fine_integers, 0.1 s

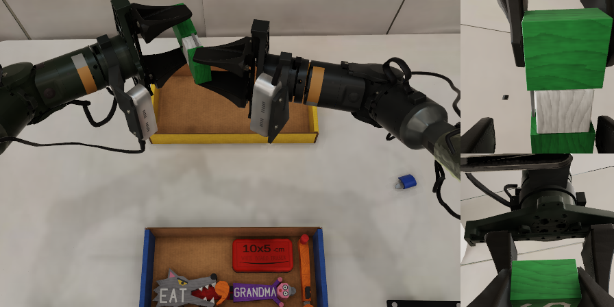R 342 34 334, 20 98 -3, 18 -1 98, 35. L 394 67 332, 48 -87 -8, -17 0 -98, 65. Camera -9 -11 857, 40 2 -92, 0 -100 -2
34199,3441,33373,4330,22010,21790,3483,39443,6716,33198,-6909,20370,-19568,6479

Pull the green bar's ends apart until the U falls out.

33982,3344,33440,4173,22014,21846,0,39385,6993,32855,-6927,20420,-19461,6560
